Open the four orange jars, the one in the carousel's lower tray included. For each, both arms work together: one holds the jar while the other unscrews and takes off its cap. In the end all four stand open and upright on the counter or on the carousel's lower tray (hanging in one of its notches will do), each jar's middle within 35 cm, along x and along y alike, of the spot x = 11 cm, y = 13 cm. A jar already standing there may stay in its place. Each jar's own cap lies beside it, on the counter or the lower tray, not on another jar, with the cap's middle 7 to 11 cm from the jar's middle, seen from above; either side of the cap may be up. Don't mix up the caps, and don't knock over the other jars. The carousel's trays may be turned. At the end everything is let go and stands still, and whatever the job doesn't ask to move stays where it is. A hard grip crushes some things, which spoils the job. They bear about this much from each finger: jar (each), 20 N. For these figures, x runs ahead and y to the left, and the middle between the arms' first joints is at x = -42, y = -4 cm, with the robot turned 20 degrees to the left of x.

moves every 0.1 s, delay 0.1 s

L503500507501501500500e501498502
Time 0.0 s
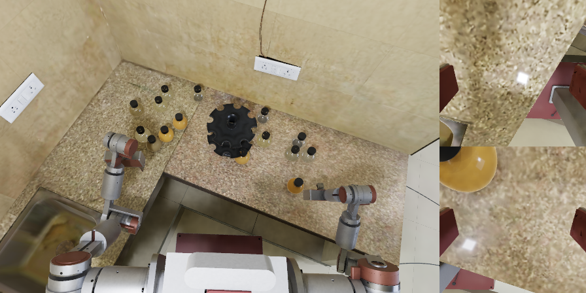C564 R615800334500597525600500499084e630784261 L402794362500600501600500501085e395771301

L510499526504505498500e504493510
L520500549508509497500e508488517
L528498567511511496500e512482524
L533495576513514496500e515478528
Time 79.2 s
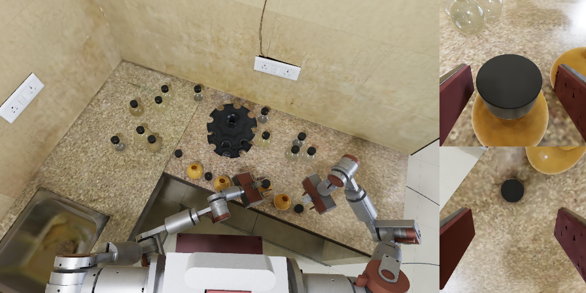C564 R604790325501600500462501592059e659759288 L562802349581546535540500408060e430782281

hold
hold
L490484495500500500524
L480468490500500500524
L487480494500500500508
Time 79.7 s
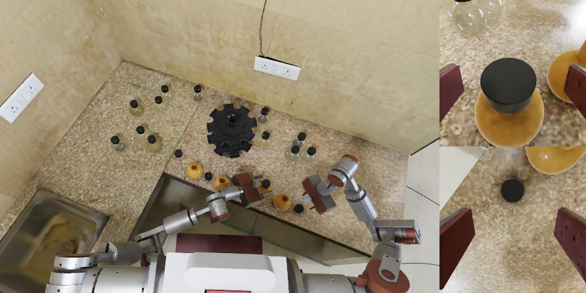C564 R604790325501600500462501592059e659759288 L558795348581546535540500408084e429782281

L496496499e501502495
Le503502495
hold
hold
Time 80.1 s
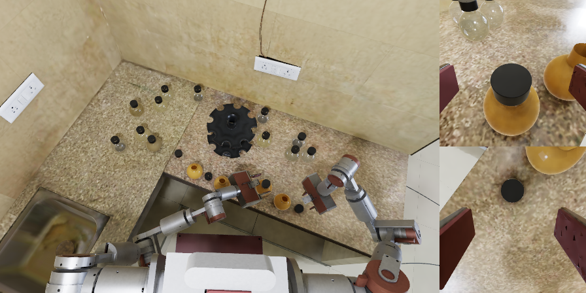C564 R604790325501600500462501592059e659759288 L557794347581546535540500408084e428783279

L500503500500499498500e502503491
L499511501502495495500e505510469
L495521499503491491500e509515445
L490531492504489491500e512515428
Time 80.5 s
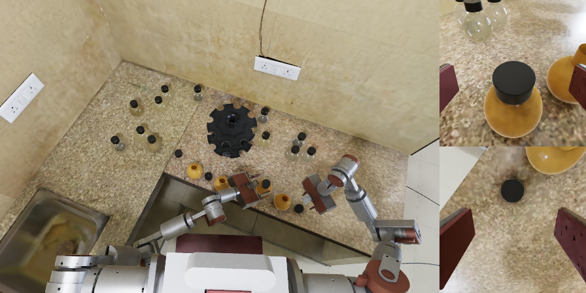C564 R604790325501600500462501592059e659759288 L556798348582539542546499411084e429786268

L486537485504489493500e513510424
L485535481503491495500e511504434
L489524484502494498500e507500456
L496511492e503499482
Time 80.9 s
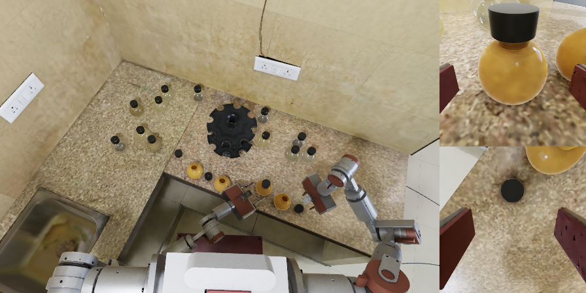C564 R604790325501600500462501592059e659759288 L550811341578531554557500418084e432789245

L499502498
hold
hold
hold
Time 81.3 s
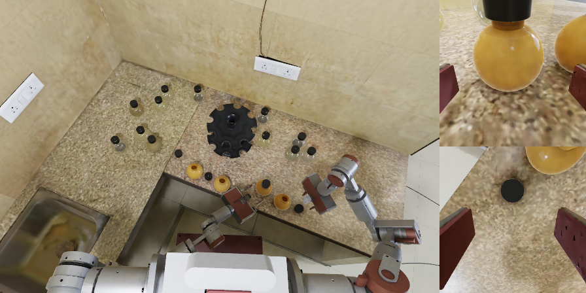C564 R604790325501600500462501592059e659759288 L550812341578531555557500418084e433789242

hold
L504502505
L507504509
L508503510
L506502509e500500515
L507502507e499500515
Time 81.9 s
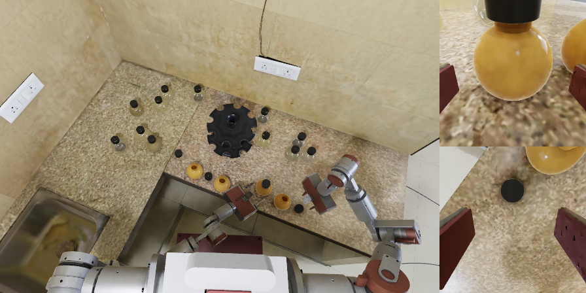C564 R604790325501600500462501592059e659759288 L553812345578531555558499419084e435788245

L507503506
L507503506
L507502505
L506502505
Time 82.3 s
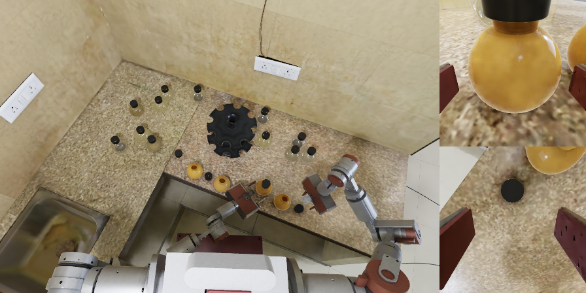C564 R604790325501600500462501592059e659759288 L556814347578531555558500418084e437788249

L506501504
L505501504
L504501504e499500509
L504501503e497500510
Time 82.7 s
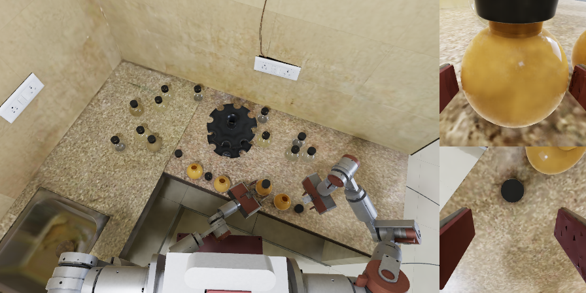C564 R604790325501600500462501592059e659759288 L558814349578531555558499419084e439787251

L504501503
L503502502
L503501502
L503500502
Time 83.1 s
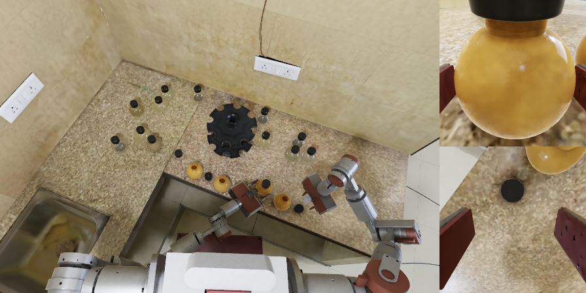C564 R604790325501600500462501592059e659759288 L560816349578531555558500418084e439787253

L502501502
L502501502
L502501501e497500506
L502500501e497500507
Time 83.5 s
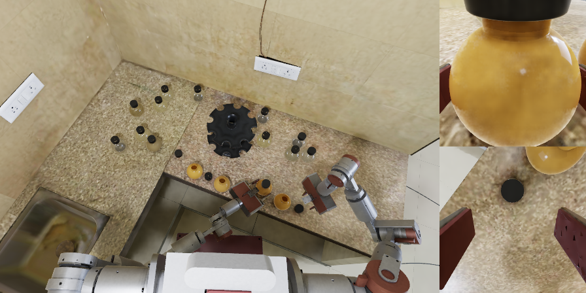C564 R604790325501600500462501592059e659759288 L561815350578531555558499419084e440786254

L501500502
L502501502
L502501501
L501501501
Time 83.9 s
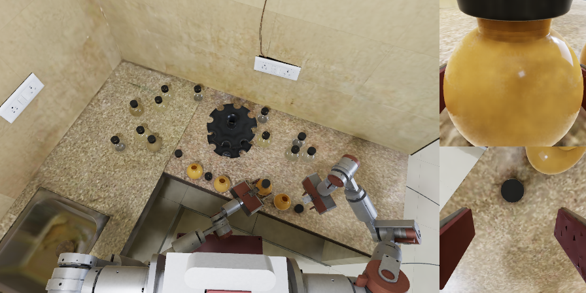C564 R604790325501600500462501592059e659759288 L561816350578531555557500418084e440786256

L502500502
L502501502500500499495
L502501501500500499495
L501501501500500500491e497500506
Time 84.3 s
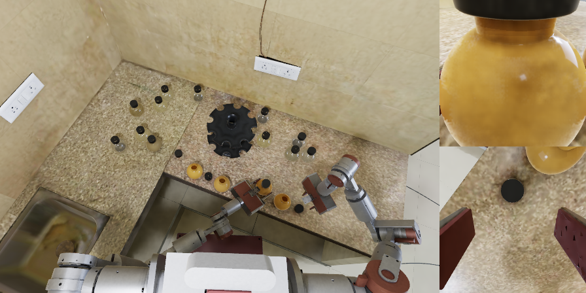C564 R604790325501600500462501592059e659759288 L562816351578530555557499418082e440786256

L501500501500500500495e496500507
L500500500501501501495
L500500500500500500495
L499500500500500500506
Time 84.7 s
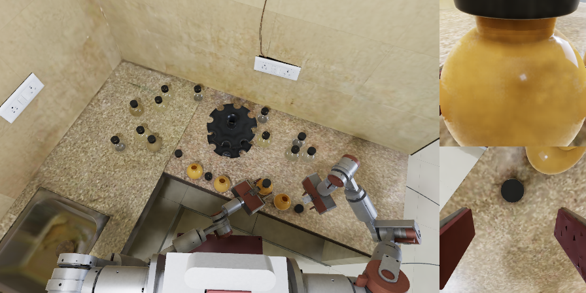C564 R604790325501600500462501592059e659759288 L562816351578530554557500418082e440786258

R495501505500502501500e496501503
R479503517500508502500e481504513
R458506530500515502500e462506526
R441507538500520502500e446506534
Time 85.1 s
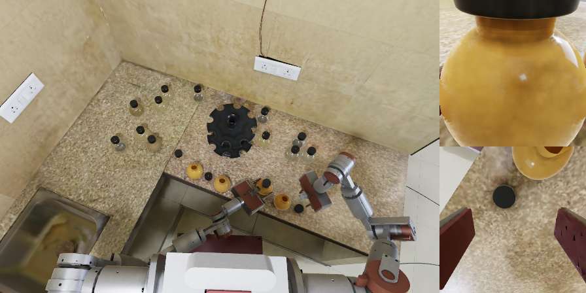C564 R595791332499600499473500596059e650760294 L562816351578530554557500418082e439786258

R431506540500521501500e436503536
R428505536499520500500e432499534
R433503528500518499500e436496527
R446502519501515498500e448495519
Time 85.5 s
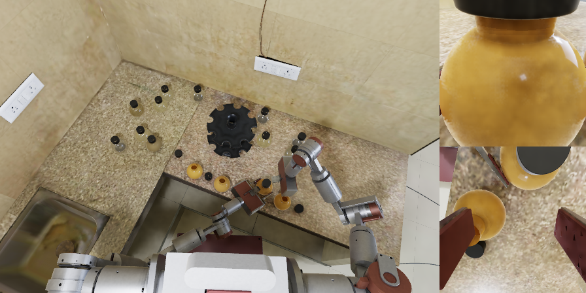C564 R568794347499600499505501600059e628760306 L562816351578530554557500418082e439786258

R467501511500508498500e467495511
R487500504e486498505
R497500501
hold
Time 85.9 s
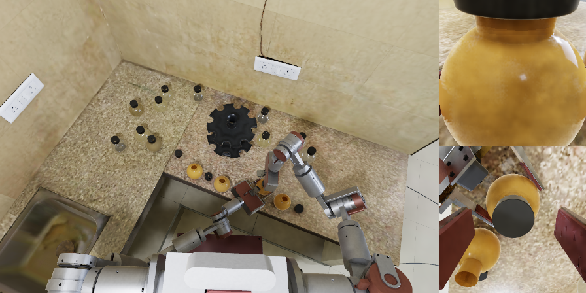C564 R559794350500600499512501599059e617760310 L562816351578530554557500418082e439786258

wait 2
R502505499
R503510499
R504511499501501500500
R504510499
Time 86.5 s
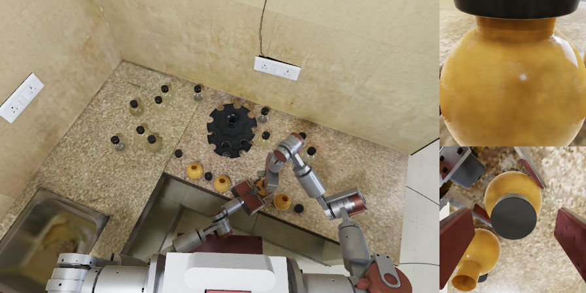C564 R560797350500600500513500599059e617761309 L562816351578530554557500418082e439786258

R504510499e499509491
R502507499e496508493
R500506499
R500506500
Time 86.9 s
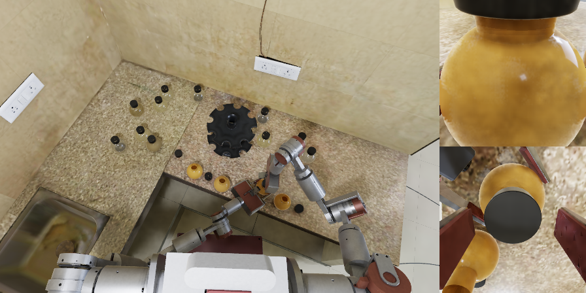C564 R562800350500600500513500599059e618763306 L562816351578530554557500418082e439786258

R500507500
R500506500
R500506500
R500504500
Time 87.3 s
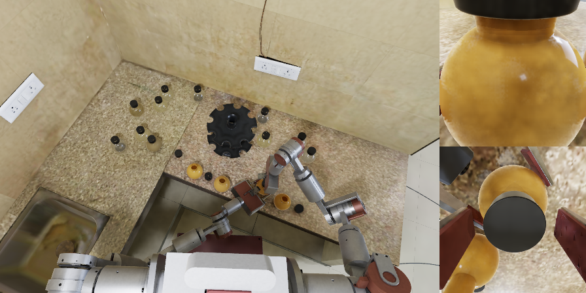C564 R561803350500600500513500599059e618764305 L562816351578530554557500418082e439786258

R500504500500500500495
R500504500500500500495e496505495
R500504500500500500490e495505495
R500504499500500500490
